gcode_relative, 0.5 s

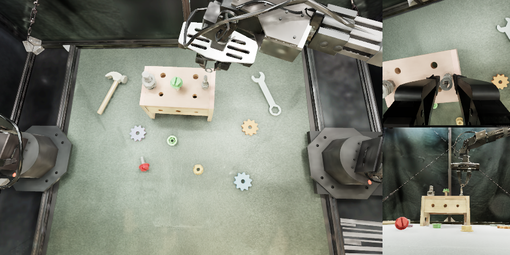R 209 -66 210, 19 9 -98, -22 -97 -14, 18. L 0 335 260, -1 -20 -98, 100 -1 -1, 49. Camera -58 -45 645, 25 5 -97, 2 -100 -5

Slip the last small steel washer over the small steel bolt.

T1 G91 G1 X-0.4 Y0.0 Z-0.3 A0.0 B0.0 C0.0 S2.3
T2 G91 G1 X0.0 Y0.0 Z0.0 A0.0 B0.0 C0.0 S49.4
